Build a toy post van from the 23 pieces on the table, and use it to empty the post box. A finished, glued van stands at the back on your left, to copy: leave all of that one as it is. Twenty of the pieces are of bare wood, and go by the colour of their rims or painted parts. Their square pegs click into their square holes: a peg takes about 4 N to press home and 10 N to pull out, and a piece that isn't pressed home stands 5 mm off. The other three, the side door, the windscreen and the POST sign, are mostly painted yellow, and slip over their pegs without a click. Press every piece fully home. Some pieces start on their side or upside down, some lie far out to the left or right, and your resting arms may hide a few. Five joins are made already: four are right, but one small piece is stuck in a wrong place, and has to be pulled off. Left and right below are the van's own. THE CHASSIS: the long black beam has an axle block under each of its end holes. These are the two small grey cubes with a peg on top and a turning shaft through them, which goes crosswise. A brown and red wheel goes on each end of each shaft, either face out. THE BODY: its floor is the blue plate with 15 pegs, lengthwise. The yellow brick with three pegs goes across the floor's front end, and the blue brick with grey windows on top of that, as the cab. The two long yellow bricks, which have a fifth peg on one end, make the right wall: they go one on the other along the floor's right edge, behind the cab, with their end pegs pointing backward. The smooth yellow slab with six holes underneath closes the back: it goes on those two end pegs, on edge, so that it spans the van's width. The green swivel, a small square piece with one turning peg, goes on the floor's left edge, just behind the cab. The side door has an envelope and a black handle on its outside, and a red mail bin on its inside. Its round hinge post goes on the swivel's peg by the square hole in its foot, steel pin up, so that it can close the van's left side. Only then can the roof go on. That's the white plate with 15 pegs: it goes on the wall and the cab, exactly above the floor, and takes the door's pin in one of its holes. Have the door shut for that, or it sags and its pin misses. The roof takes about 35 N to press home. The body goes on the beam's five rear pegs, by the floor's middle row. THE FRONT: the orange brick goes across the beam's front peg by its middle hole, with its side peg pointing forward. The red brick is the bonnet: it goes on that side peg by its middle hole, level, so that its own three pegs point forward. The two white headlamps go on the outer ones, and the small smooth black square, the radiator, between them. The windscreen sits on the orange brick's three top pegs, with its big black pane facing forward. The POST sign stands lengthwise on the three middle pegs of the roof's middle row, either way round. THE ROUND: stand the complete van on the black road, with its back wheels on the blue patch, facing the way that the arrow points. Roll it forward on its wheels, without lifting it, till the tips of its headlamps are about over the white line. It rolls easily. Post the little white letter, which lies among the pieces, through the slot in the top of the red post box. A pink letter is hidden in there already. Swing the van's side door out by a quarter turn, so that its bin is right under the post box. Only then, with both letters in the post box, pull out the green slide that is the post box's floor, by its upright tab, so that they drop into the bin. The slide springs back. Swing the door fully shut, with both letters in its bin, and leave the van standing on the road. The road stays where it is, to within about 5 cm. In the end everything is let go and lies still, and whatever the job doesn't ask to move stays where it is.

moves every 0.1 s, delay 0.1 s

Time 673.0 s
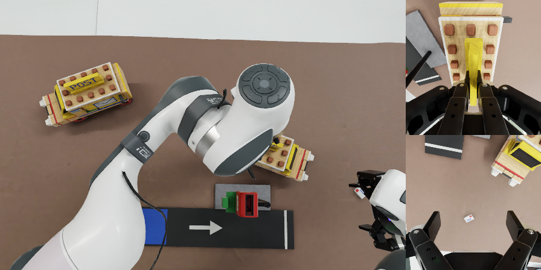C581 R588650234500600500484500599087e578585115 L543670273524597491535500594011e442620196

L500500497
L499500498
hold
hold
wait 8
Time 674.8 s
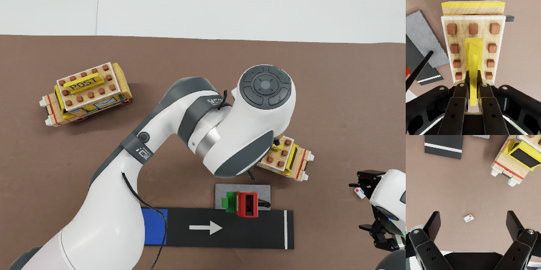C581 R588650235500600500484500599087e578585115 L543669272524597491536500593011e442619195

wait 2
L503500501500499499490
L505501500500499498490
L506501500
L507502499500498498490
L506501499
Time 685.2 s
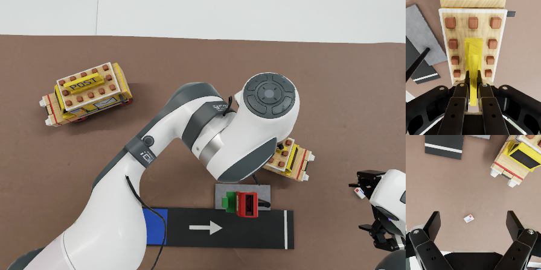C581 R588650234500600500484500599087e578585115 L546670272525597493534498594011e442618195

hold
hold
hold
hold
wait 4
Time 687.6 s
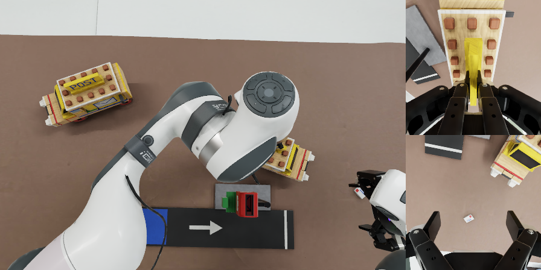C581 R588650234500600500484500599087e578585115 L546670272525597493534498594011e442618195

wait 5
L500501500
L499503501
L500504501
L500504501
L501503500
L501502500
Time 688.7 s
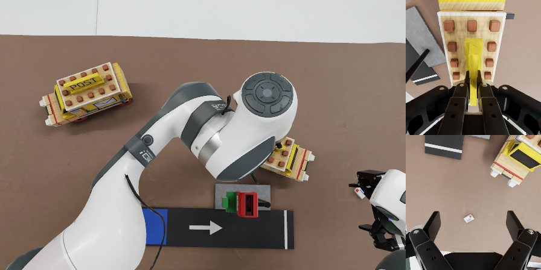C581 R588650234500600500484500599087e578585115 L545671272525597493534498594011e441618195

hold
L501501500
hold
hold
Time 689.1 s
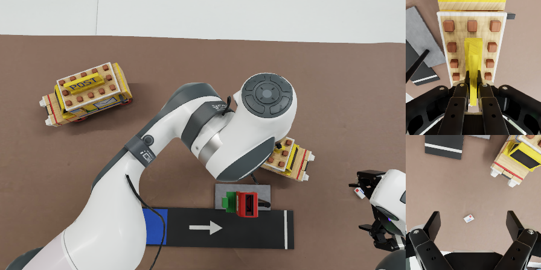C581 R588650235500600500484500599087e578585115 L545672272525597493534498594011e441618195

L501501500
hold
L500501500
L500501499
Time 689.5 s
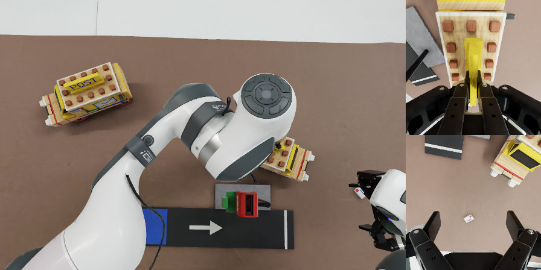C581 R588650235500600500484500599087e578585115 L545672272525597493534498594011e441617195

L500501499
hold
L501501499
L501502499
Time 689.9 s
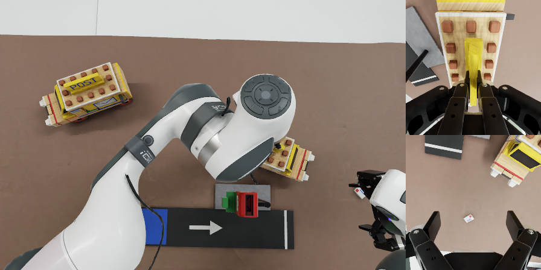C581 R588650235500600500484500599087e578585115 L545672273525597494534497594011e441617195

L501502499
L501502499
L501503499
L501503499
L501503499
L500503500
L500503500
L500503500
L500503500
L500504500
L500504500
L500504500
L500505500
L500505500
L500506500
L500507500
L500507500
L500508500
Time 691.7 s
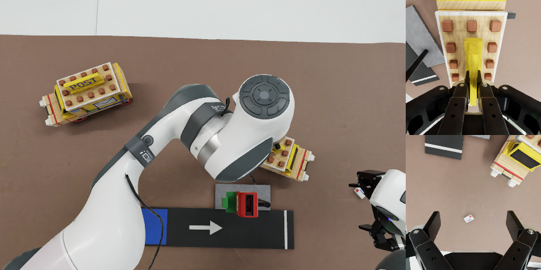C581 R588650235500600500484500599087e578585115 L545672272526596493534498594011e440617195

L500508500
L500508500
L500508500
L500508500
L500508500
L500508500
L500508500
L500508500
L500508500500499501490
L501508500
L502508500
L502508499
L503508499
L504508499
L505508499
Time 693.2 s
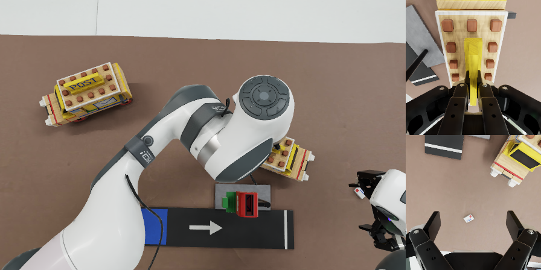C581 R588650235500600500484500599087e578585115 L546673272526596493534497594011e440617195

L505507499
L505507499
L505507500
L504506501
L504504502
L504502502
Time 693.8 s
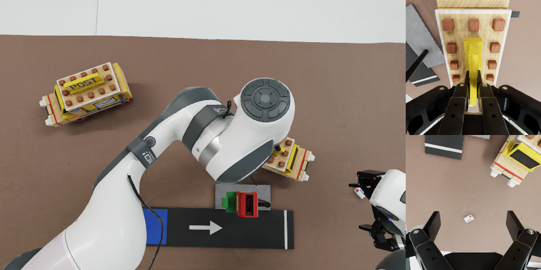C581 R588650235500600500484500599087e578585115 L546674271526596493534498594011e440617195

L504501502
L504500502
L503499502
L503499502
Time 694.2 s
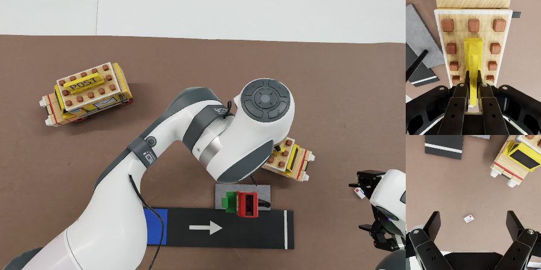C581 R588650234500600500484500599087e578585115 L546675271525596493534498594011e441617195

L502498502
L501498503
L499498503
L498498504
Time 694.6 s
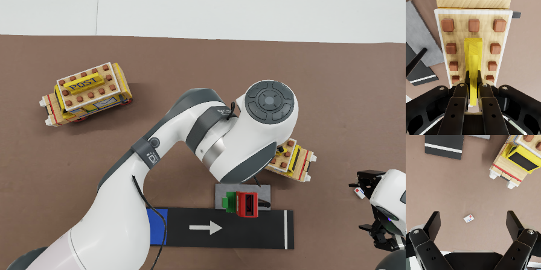C581 R588650234500600500484500599087e578585115 L547675271525597493533498594011e442618195

L498498504
L498499503
L498499502
L499499502
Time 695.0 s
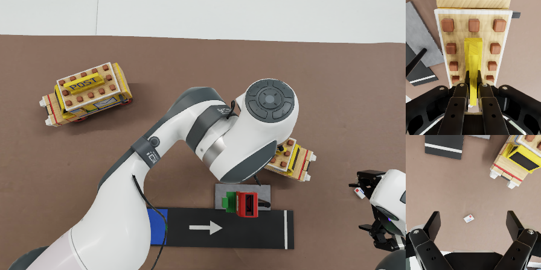C581 R588650234500600500484500599087e578585115 L547675272525597493533498594011e442618195

L499499501
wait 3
L499501500
L499503500
L499505500
L499506500
L499508500
L499510500
L499511500
L499513499
L498515499
L498516499
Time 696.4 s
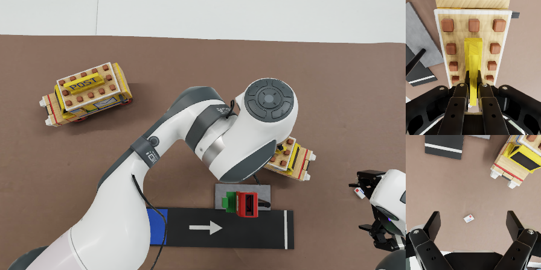C581 R588650234500600500484500599087e578585115 L547675272525597494533497594011e442618195

L498516498
L497516498
L497516498
L497517498
L497517498
L497517498
L497517497
L497517497
L497513498
L498510499
L498507499
L498503500
L498503500500500500526
L498503500500500500526
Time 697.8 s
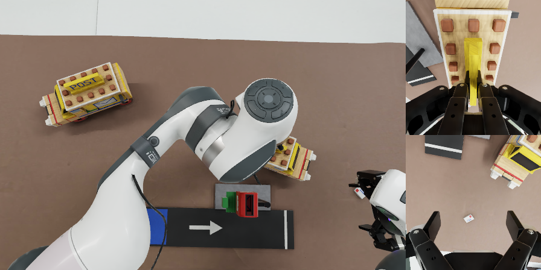C581 R588650234500600500484500599087e578585115 L547674272526596494533497594011e442618195

L498503500500500500526
L499503499500500500516
L500503497
L500503496
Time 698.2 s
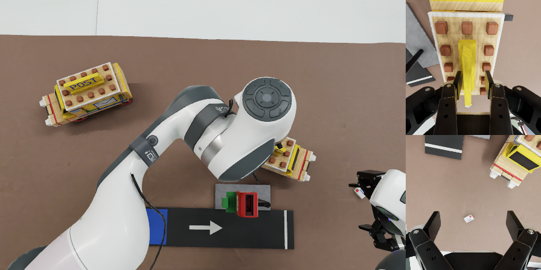C581 R588650234500600500484500599087e578585115 L547674274526596495532496595037e442618195

L501503496
L500503496
L500502496
L500500497
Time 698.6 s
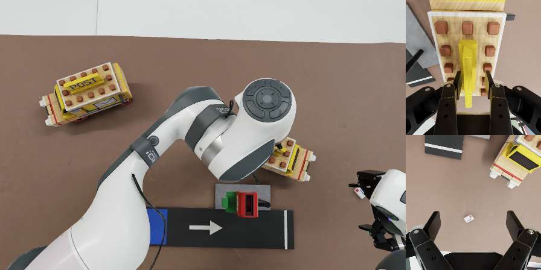C581 R588650234500600500484500599087e578585115 L547676273526596495532497595037e442618195

L499498498
L499497498
L499497498
L499497498
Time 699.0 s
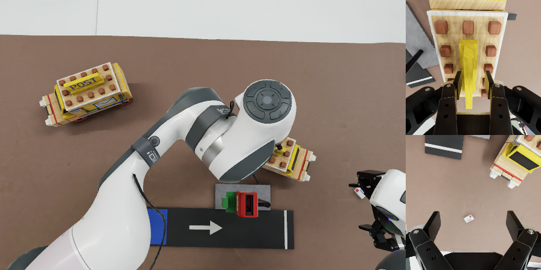C581 R588650234500600500484500599087e578585115 L547676273526596495533497594037e441618195

L499498498
L499499498
hold
hold
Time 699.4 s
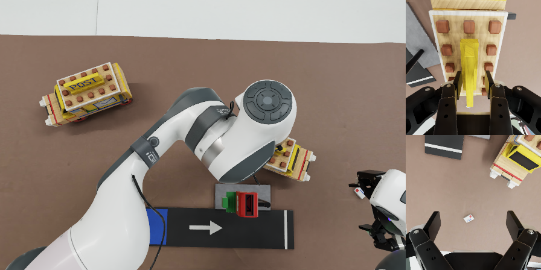C581 R588650234500600500484500599087e578585115 L547675273526597495533496594037e441618195

hold
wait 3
R493502507 L498490501
R486503514500502500500 L495481502
R476506524500506500500 L488471501
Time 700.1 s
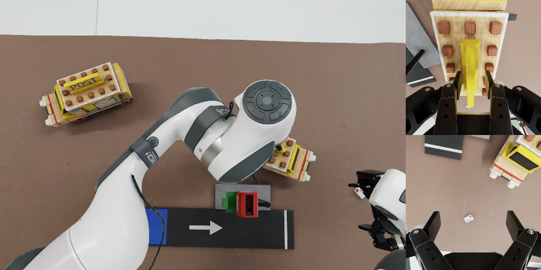C581 R588650235500600500484500599087e578585116 L547675273526597495533496594037e441617195

R470507532500510500500 L481465499
R469508535500511501500 L479465498
R469508536501513502500 L470472494
R469508537501514502500 L462481489499500501500
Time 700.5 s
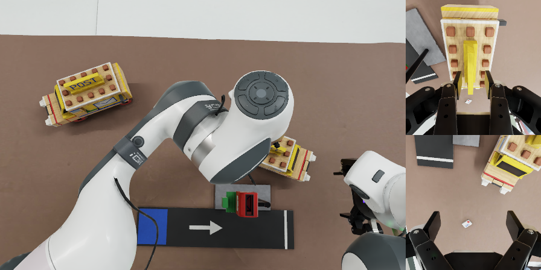C581 R579652242502600499494501600087e579583122 L542665274526596496531495595037e438613193

R468508537501516502500 L454488485499500502500
R477505528501511502500 L463493487
R478506528501511501500 L461495487500502502500
R477507530501513500500 L461497486500502502500
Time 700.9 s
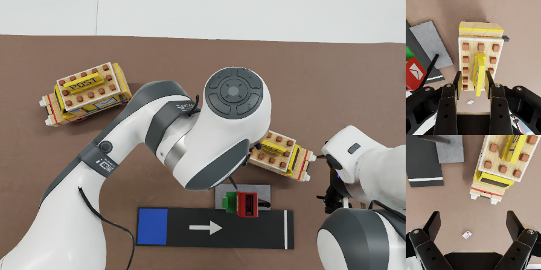C581 R570654250500600499509501600087e580581131 L531660271525597496529497596037e430603189

R473509533501515499500e522493540 L457497485500502502500
R478507526500511500500e520495533 L467497489
R477510527500509501500 L465496489501501501500
R477513529500509501500 L463495488
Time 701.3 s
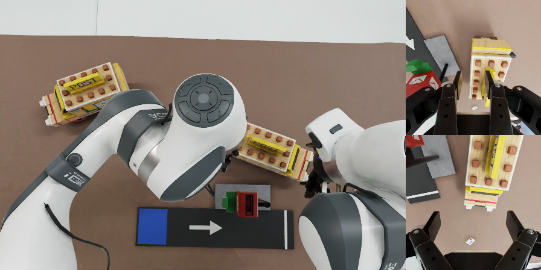C581 R563656257501600499523500597087e584580140 L520660268522598495528499596037e423596183

R473516532501511500500 L458495486501501500500
R478513525501507501500 L468494489
R481514519500504502500 L466493489502501501500
R487516515500502502500 L465493488502501501500
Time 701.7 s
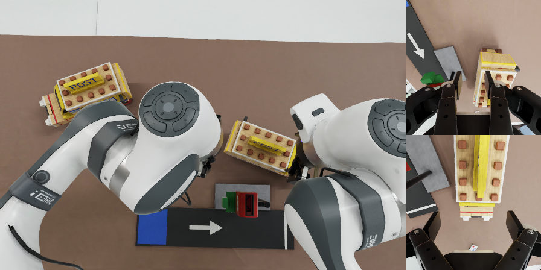C581 R557660265500600499533501594087e591579151 L507659265519598495525500597037e417589175

R489518513501502501500 L460492487502501501500
R491515509 L470493491
R493514506 L467491491502501500500
R495514504 L465491490502501500500
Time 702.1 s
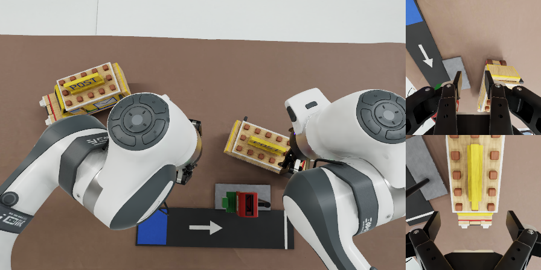C581 R555664267499600499535502594087e595579156 L497659262517598495524500597037e414585168

R496515503 L460491489502500500500
R496514502 L469491492
R497512501 L467489491502501500500
R497511500 L465488490502501500500
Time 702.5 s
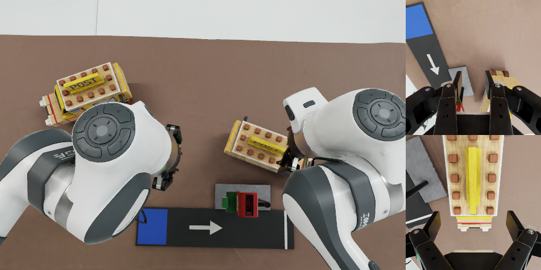C581 R555665268498600499535502594087e596580157 L486659259515599496521501598037e412582160

R497509500 L460488489502501501500
R498509500 L470489491
R498509500 L468488489502502500500
R498508499 L467487487501502500500
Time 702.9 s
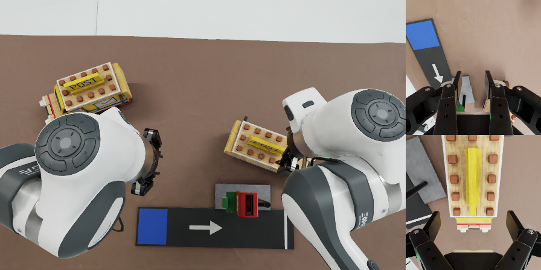C581 R554666268499600499535501594087e596580157 L475658257512599497518500598037e411580152

R498505499 L461487486501501501500
R499502499 L470487488
L469487487501502500500
L467487486501502500500
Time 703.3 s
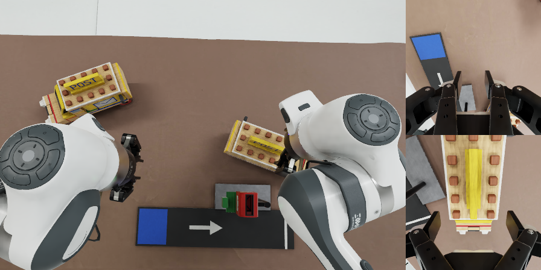C581 R554668268499600500534500594087e596580157 L463658254509600498515500599037e410579144

L462487485500502500500
L472487488
L471486488501502500500
L469486487501502500500
